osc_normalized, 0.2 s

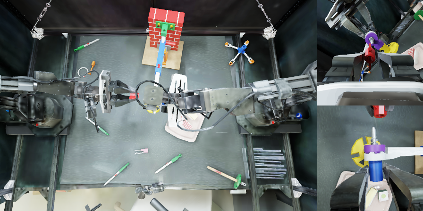R -6 -28 269, 22 48 -85, 97 -12 19, 18. L 20 62 260, -13 -99 -4, -62 12 -77, 17. Camera -165 -10 877, 23 -1 -97, -1 -100 1

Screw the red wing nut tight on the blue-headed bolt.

[0.000, 0.000, 0.000, 0.000, 0.000, 0.000, 1.00, -0.002, -0.001, -0.008, 0.005, 0.038, 0.002, 1.00]
